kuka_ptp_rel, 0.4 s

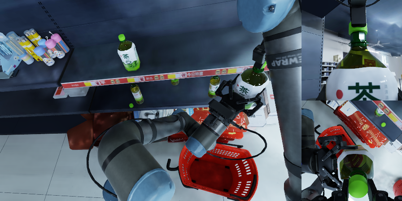R joints -53 -110 -27 -135 90 -26, 497 -99 264, 0 0 -100, 89 -46 0, 31. L joints -118 -111 -117 68 91 0, 498 -99 163, 82 -42 38, -45 -89 0, 85. Camera 71 0 674, 42 35 -83, 38 -91 -19

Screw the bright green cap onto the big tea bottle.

R: PTP_REL {A1 -0.01, A2 0.69, A3 -1.80, A4 1.13, A5 -0.01, A6 -0.01}
R: GRIP(0.0)
L: GRIP(45.7)
